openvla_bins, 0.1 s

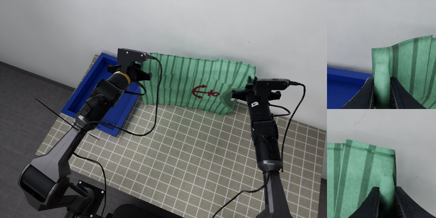R 304 -97 724, 14 -72 68, 99 4 -17, 12. L -92 -156 739, 25 -52 82, 96 22 -15, 12. Camera 953, 0 -39 -92

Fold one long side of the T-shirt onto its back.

129 128 130 127 128 128 0 128 128 128 128 128 128 0
